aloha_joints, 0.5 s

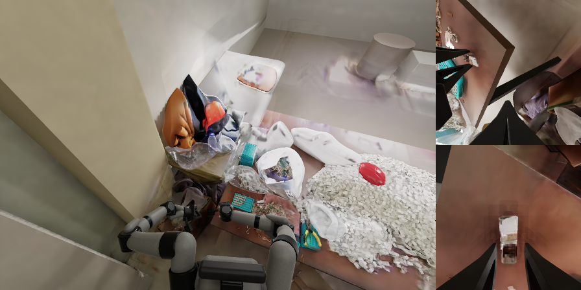R joints -37 16 -76 -98 -37 64 -71, 368 19 18, 0 -4 -100, 98 18 -1, 27. L joints -33 65 -61 -95 -72 -41 9, 344 174 55, 12 -70 -70, -11 69 -71, 0. Camera -72 33 1257, 63 4 -77, 6 -100 0
[-0.574, 1.129, -1.065, -1.652, -1.257, -0.712, 0.165, 0.00, -0.644, 0.288, -1.334, -1.706, -0.648, 1.116, -1.236, 0.30]

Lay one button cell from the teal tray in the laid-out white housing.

[-0.574, 1.129, -1.065, -1.652, -1.257, -0.712, 0.165, 0.00, -0.723, 0.342, -1.281, -1.831, -0.601, 1.307, -1.301, 0.16]
